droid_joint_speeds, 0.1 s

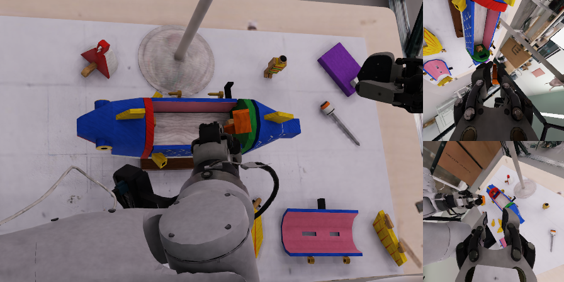R joints -84 -38 86 -113 0 -22 61, 368 -164 340, 26 84 -48, 69 -51 -52, 32. L joints 50 -58 -6 -124 -85 -14 73, 324 10 247, 67 -27 -70, 74 32 59, 8. Camera 147 199 852, 26 -28 -92, -8 -96 27

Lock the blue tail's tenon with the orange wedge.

[0.00, 0.00, 0.00, 0.00, 0.00, 0.00, 0.00, 0.73, -0.26, -0.21, 0.08, 0.20, 0.09, 0.34, -0.19, 1.00]
